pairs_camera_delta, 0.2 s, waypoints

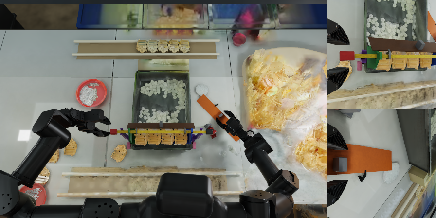R 361 43 1435, -37 -49 79, 72 -69 -9, 55. L -274 94 1123, 48 28 83, 1 94 -33, 42. Camera 1389, 0 -35 -94

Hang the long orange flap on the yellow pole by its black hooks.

R: position x=-1 y=-1 z=+0 grip=-3 | L: position x=+0 y=+0 z=+0 rotation rx=+0.1 ry=+0.0 rz=+0.0 grip=+1
